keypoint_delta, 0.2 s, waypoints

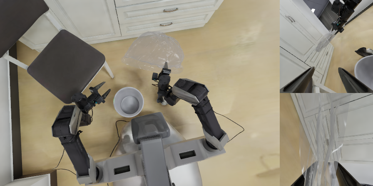R 153 911 334, 15 30 94, 15 -95 28, 36. L -197 897 198, 61 29 74, 43 67 -61, 55. Camera 1388, 0 98 18, 100 0 0

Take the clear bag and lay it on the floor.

R548574490582481476574549457 L521572500505513482470558502
